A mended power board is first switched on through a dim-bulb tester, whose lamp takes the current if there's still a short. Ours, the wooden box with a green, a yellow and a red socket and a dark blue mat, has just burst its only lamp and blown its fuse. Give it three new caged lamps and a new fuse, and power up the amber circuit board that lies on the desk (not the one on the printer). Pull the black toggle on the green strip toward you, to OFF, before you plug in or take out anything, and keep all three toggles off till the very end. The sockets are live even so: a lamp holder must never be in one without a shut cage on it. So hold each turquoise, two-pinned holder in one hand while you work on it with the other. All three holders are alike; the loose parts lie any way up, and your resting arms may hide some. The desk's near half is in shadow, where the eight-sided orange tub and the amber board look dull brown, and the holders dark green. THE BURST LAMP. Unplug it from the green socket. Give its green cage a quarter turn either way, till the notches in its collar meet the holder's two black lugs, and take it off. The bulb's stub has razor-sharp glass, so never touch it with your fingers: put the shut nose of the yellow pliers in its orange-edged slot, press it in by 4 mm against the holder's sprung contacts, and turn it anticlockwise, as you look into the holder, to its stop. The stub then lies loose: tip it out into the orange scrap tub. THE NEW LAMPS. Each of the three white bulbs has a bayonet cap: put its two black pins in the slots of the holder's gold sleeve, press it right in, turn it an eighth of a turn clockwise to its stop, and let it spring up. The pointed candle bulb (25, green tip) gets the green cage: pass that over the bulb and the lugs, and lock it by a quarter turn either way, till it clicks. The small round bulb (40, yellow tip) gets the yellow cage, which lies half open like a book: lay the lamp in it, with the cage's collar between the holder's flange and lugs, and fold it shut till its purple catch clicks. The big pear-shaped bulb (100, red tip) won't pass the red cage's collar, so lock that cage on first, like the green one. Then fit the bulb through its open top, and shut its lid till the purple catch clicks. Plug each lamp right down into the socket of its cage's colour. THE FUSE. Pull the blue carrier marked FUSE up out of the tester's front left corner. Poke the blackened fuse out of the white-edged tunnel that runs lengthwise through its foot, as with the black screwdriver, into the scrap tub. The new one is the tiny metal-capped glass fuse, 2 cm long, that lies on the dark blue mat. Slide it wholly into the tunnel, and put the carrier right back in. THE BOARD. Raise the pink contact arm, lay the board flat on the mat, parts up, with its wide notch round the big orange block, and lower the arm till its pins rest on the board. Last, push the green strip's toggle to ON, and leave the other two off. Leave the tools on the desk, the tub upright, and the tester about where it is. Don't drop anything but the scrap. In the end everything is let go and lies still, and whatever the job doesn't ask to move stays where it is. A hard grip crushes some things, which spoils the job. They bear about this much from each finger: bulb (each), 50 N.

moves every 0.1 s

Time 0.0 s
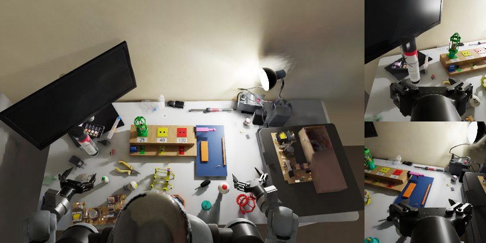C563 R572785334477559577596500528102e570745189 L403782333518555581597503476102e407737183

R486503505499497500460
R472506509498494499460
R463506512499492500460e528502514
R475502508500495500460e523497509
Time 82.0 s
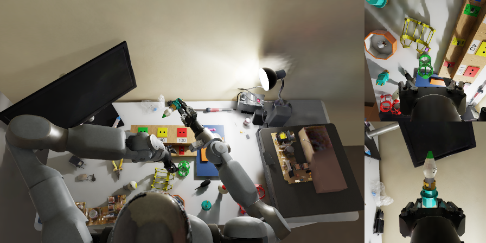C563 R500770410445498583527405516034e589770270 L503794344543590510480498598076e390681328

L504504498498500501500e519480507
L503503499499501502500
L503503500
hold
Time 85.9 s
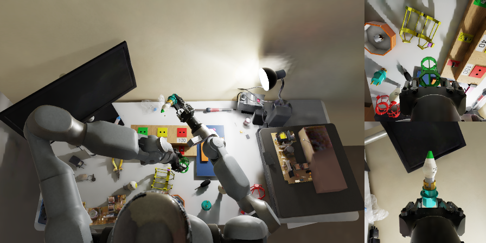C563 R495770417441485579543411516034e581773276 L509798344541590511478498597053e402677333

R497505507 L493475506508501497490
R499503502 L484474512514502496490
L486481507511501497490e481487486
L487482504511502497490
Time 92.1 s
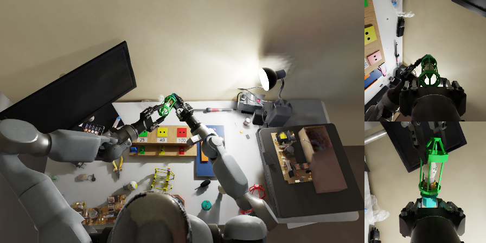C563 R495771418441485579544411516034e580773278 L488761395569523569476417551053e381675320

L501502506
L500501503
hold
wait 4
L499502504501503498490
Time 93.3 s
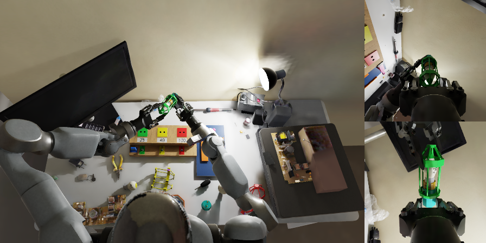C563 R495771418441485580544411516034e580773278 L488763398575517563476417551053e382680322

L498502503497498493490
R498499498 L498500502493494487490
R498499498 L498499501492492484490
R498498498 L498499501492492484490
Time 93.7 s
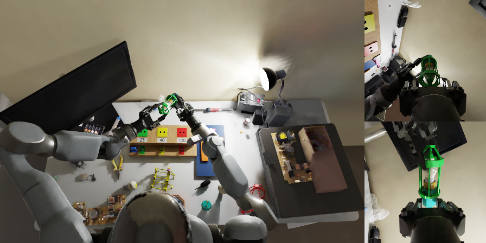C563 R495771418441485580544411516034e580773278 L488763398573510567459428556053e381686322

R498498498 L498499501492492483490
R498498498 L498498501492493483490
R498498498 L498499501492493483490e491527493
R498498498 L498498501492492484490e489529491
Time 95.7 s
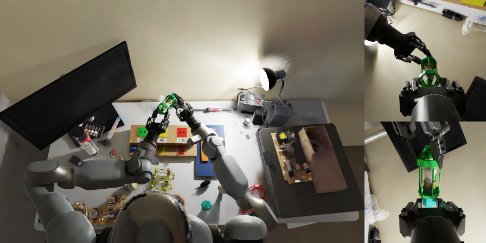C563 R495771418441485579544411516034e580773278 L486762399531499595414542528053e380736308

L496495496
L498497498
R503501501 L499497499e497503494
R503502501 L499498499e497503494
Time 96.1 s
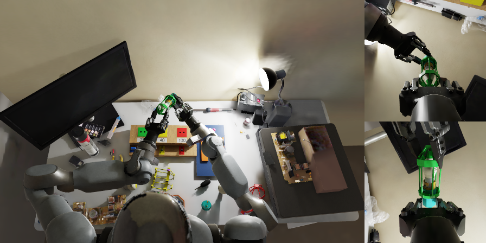C563 R494771417440485579544412516034e580773278 L486762398530499595414542528053e379739306

R503501501 L499498499
R502501502 L499497499
R502501502 L499497499
R502501501 L499498500
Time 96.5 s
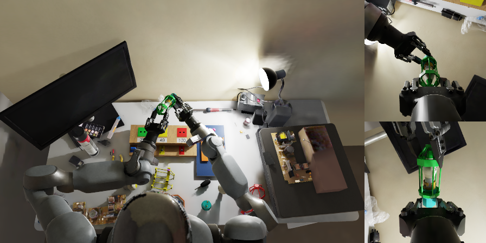C563 R494770417440485579544412516034e580773278 L486762398531499595414542528053e379739305

R502501501
R502501501
R502501501
R502501501 L502500502
R502501501 L503502504
R502501501 L503501504500500500521e502510493
L501501503500500500521e501509492
L500501501500500499518
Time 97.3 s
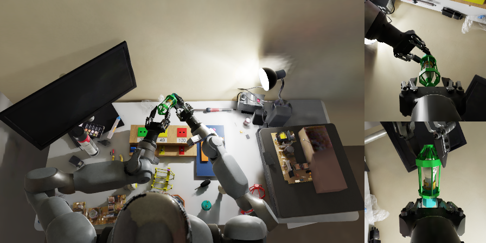C563 R495771418441485579544411516034e580773278 L486761399530498595414542528069e379741303

R498499499 L501502500499501500506
R498499499 L501501500
hold
L502499499
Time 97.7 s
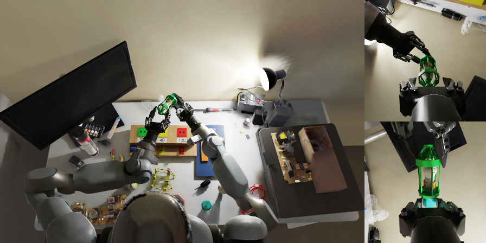C563 R495771418441485579544411516034e580774277 L486762399531499595414542528072e378741302

R490498493493500504490 L498500486
R481496487486499508490 L494500473
R474490482484499509490 L491505464e487514467
R476488484484499509490 L491505463e488518461
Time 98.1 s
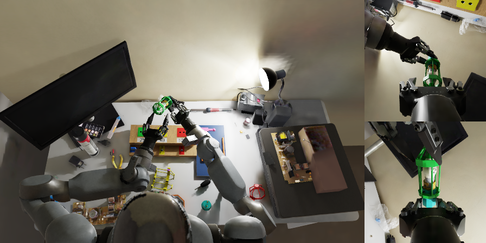C563 R488771414442496581552421533034e577775274 L483762389531499595414541529072e375743296

R478488485486499509490 L485505466
R480491487487500508490 L482504469500501499500
R485495489490500506490 L484505474e485500467
R485497489491499505490 L484509474499502499500e485500462
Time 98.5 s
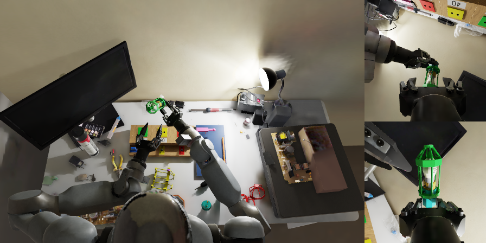C563 R481769409441504581559434546034e573777272 L476763377532498595415542530072e368743283

R486502490489500506490 L478507474500501498500
R484501490489500506490 L476508475500501499500
R484503489489500506490 L479508474500502499500
R484506489489500506490e495501501 L479509472500502499500e488495447
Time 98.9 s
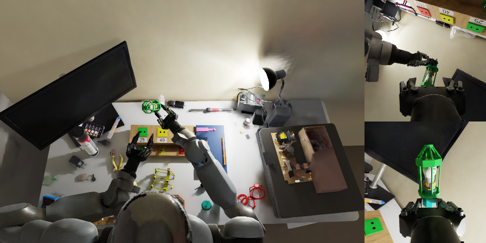C563 R475772405441513580565448556034e569779271 L467766367535496594416544533072e361739269

R484508489489499506490e498500502 L478509474
R484511489490499505490 L476508474500501499500
R484513490489500506490 L475506474500502498500e501494429
R482514488489499506490 L474510475
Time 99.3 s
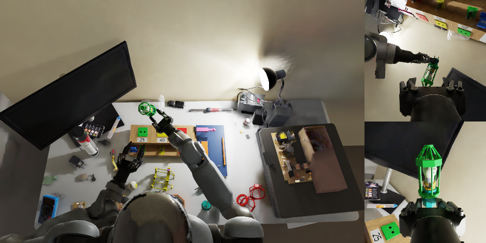C563 R469777401439520577568463563034e566780271 L458768357537495593418545535072e360737243

R483517489489499506490e496501501 L475508475500500499500
R485521490488500506490e498500502 L477507474501501498500e515490436
R485522490489500504490 L474511476
R484521490489500505490 L473511476499500500500
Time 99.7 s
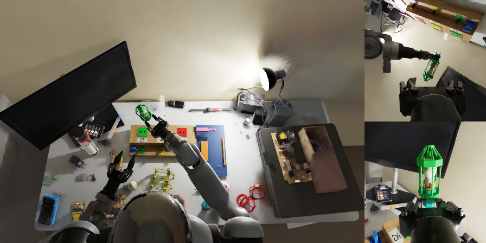C563 R463784397437526573570479568034e563780271 L450770347539493592420546537072e364733222

R482522488488499506490 L474509474500502499500e519484452
R485523489488499505490e498500503 L475510475e521486456
R489524493490500504490e504498505 L483509487
R491525494494500502490 L494504496
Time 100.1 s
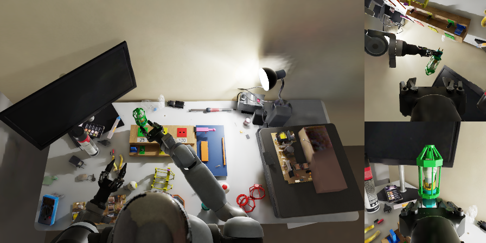C563 R457793394434532568571495570034e561781271 L442773339540493591420547538072e370729208

R493524495495500502490 Le518507482
R494517495496500502490 Le525510477
R496513497e510497508 L498501500
R498512499e514495511
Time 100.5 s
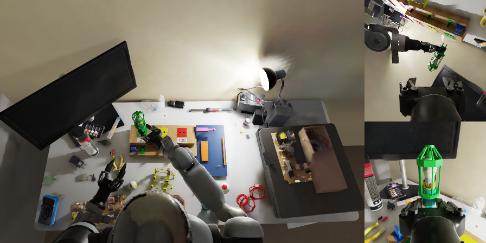C563 R455799392434533567571501570034e561781271 L442773339540493592420547538072e375731202

R501513500 Le524510481
R500510500 Le533513475
R499507500 L497500500
R499507500e508497508
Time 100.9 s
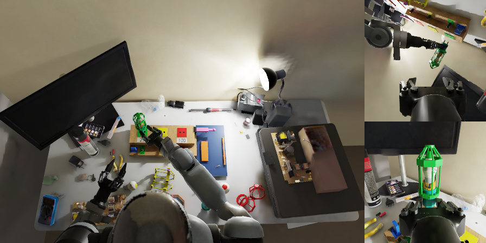C563 R455803392434533567571500570034e564780273 L442773339539493592421547538072e381733198

R499507499e510496509 Le529510482
R500507500 Le536513479
R500506500 L498500500
R500503500
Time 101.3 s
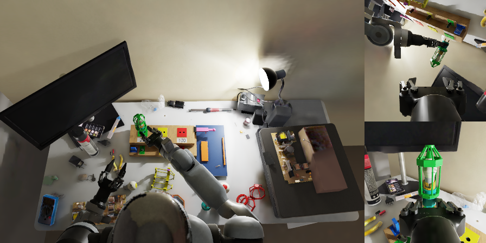C563 R455805392434533567571500570034e566779274 L442773340539493592420547538072e387735194

Le514505493
Le514505493
hold
hold
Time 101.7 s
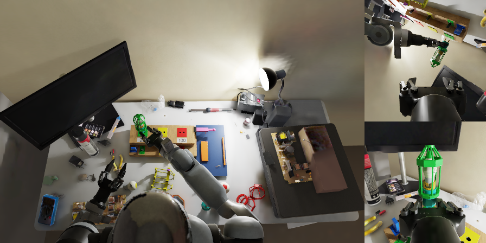C563 R455805392434533567571500570034e566779274 L442773339540493592420547538072e389736193

hold
hold
hold
hold
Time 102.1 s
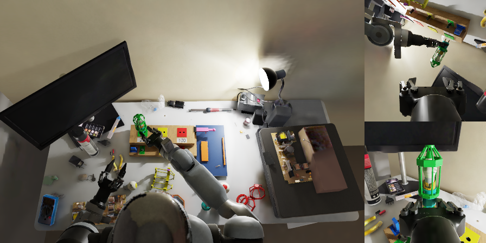C563 R455805392434533567571500570034e566779274 L442773339540493592420547538072e390736192

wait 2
R500503501
R499506501499499500490
R499508501
R499507501
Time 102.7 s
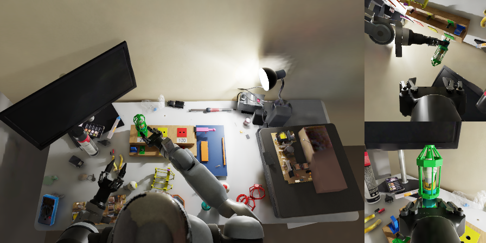C563 R456807393433534566571500571034e566779275 L442773339540493592420547538072e390736192

R499505500e506497507
R498504499e507496508
R500505500
R500505500
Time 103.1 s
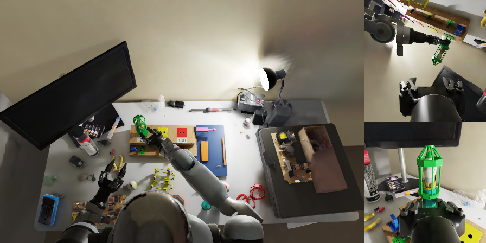C563 R455809393433534566570500571034e568778277 L442773339540493592420547538072e390736192

R501505499
R501505499
R501505499
R500504499e505498504
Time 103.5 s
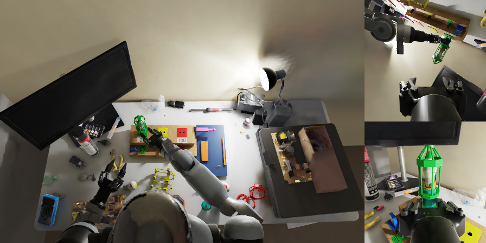C563 R455810393433533566571500571034e568778277 L442773339540493592420547538072e390736192

R500502499e505498504
hold
hold
hold
R500504499
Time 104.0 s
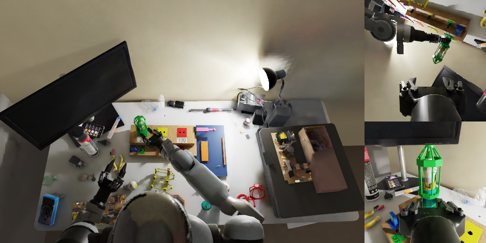C563 R455811393433534566570500571034e569777278 L442773339540493592420547538072e390736192

R500507499
R501509499
R501509498
R501508498
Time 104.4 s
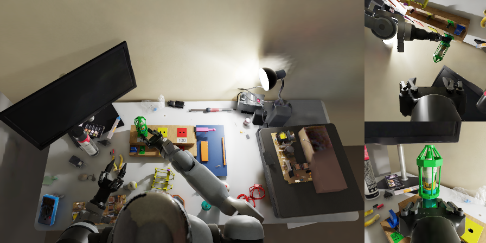C563 R456812393433533566570500571034e569777278 L442773339540493592420547538072e390736192

R501509498e504498504
R501510498e505497505
R501512498
R502512498
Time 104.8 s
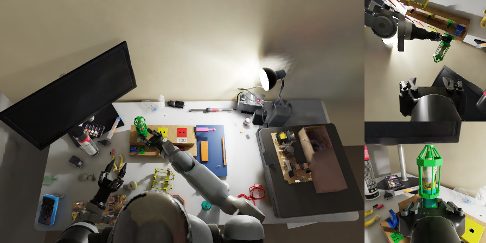C563 R455813393432531567570500571034e570777279 L442773339540493592420547538072e390736192

R502511498
R502511498
R502511498
R502511498
R502511498
R502511498
R502511498
R501505499499500499490
R500499500500500500490
R500500499500500500519
R500501499500500500519
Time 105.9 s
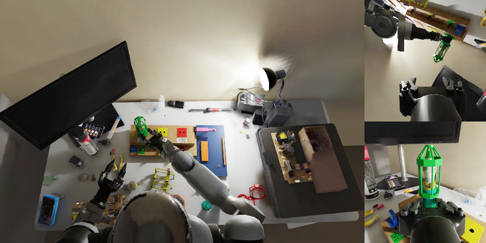C563 R455813393432531567570500571034e570777279 L442773339540493592420547538072e390736192

R500501500500500500517
R500501500500500500507
hold
hold
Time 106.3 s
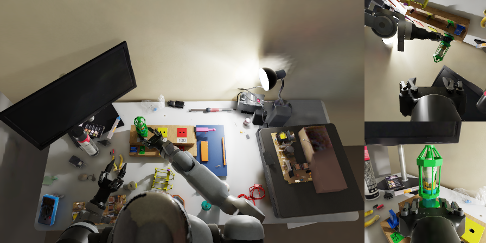C563 R455813393432531567570500571051e570777279 L442773339540493592420547538072e389736192

hold
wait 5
R507497493 L503507492500506504487
R515493486 L505514485500512509487
R519492481 L504520482499515512490
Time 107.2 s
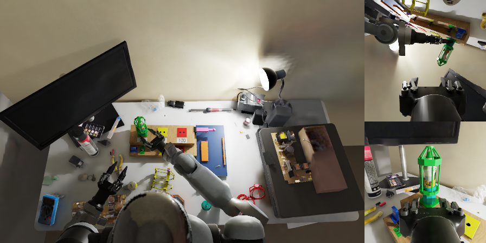C563 R459812389432531567570500571051e574776276 L444776336550496586422541547061e385734194

R519490482 L504520481499515512500e489491503
R519489482 L504519481500515512500e494494502
R519489483 L502519482500513511500
R512493490 L503520482499514512500
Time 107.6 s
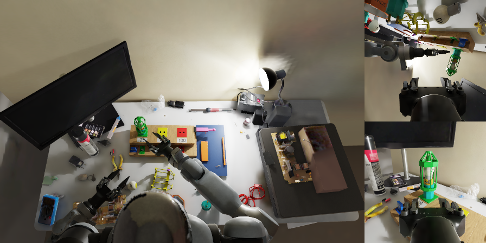C563 R466809382432531567570500571051e581774270 L446783328567505574428528564060e380730196

R504497496 L504519481499514512500
L504518481500515512500e486493510
L505519481500515511500e488495510
L503518483500514511500
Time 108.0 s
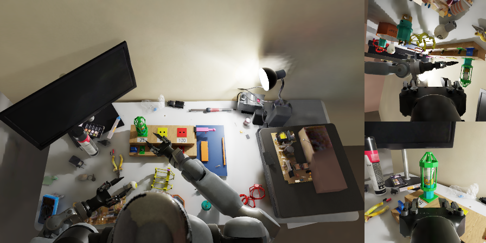C563 R466808382432531567570500571051e582774269 L449790320580517558440517578060e374727201

L504517483500514512500
L504517482500514512500
L505517481499515511500
L506516481499515511500
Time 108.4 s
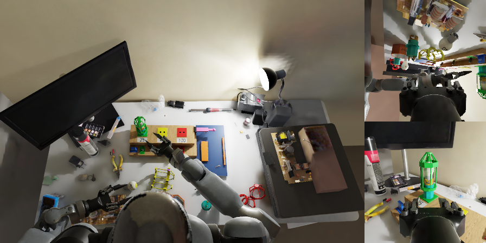C563 R466808382432531567570500571051e582774269 L450797312586531540455508589060e367723207

L505516482500515511500
L504508490501509506500
L504507491500508505500
L505510487500509507500e484488519
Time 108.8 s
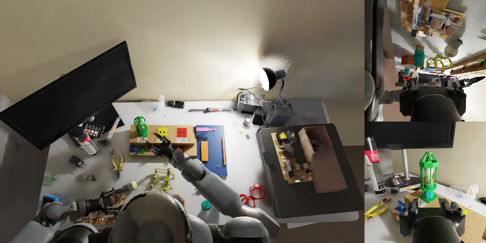C563 R466808382432531567570500571051e582774269 L452802307587541528468503595060e363721213

L504508489500509507500e482485523
L504504492500506503500
L503505493500505503500
L502506493500505503500
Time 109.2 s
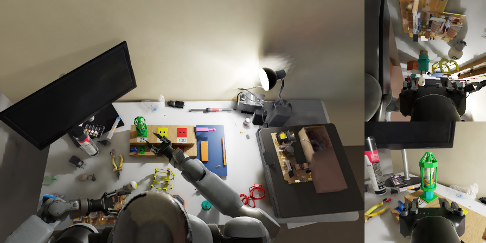C563 R466808382432531567570500571051e582774269 L452804304586546521476501597060e359717219

L502505494500504503500e488488518
L503504494500504503500e487485520
L503504492499505503500
L503504493499504503500
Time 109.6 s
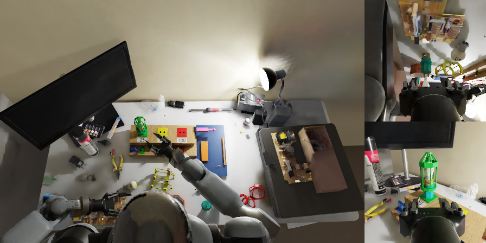C563 R466808382432531567570500571051e582774269 L453806302585550516481501598060e355713225

L502504494500504503500
L502502496500503501500e491489518
L501501499e492490516
L500502498
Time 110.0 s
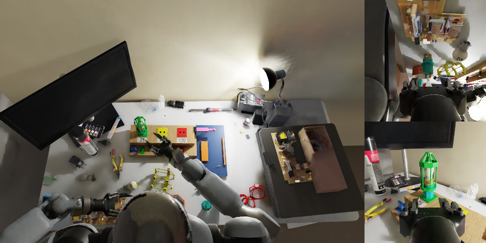C563 R466808382432531567570500571051e582774269 L454807301585551513485500599060e353711229

L500502498
hold
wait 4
L508509501
L514517502
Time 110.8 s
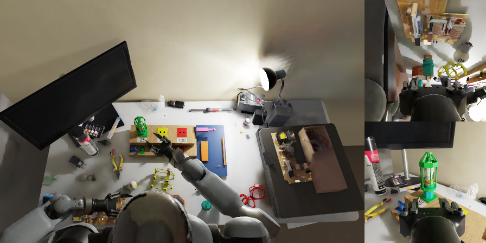C563 R466808382432531567570500571051e582774269 L456809301585551513485500599060e353713231

L512515501e498511516
L511511503e499509513
L511510501
L511509500
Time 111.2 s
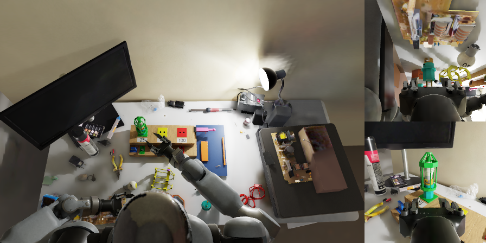C563 R466808382432531567570500571051e582774269 L460814302585551513485500599060e353718235

L507505501500501500500
L506504501e498502510
L506504501e497500512
L506504499
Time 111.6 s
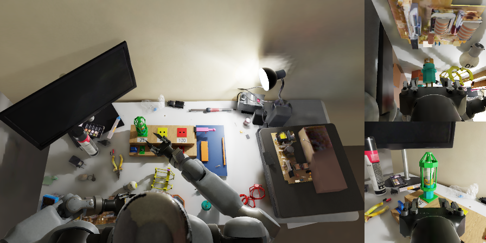C563 R466808382432531567570500571051e582774269 L463815302585551512486500599060e353720237

L506503500
L506503501
L506504500e499502507
L504503500e497498511
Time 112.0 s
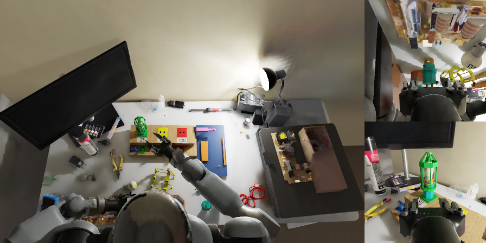C563 R466808382432531567570500571051e582774269 L465817302585551512485500599060e354722238

L501501499500500500460
L500500500500500500460
L500500500500500500460
L500500499500500500468
